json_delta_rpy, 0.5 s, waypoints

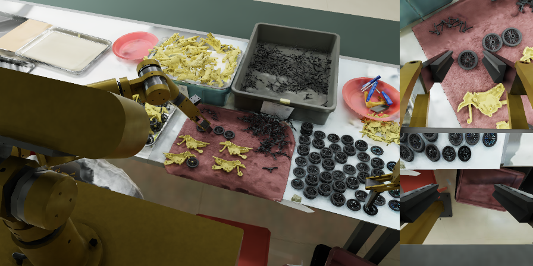R 433 -466 120, 2 0 -100, -1 -100 0, 91. L 668 96 20, 43 -25 -87, -50 -87 1, 53. Camera -142 -165 881, 65 22 -73, 32 -95 0

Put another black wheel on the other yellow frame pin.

{"right": {"position": {"x": 0.0, "y": -0.1, "z": 0.1}, "rotation": {"roll": 0.0, "pitch": 0.1, "yaw": 0.0}}, "left": {"position": {"x": -0.1, "y": -1.0, "z": 2.5}, "rotation": {"roll": 0.2, "pitch": -0.2, "yaw": -0.1}, "grip": 0.35}}
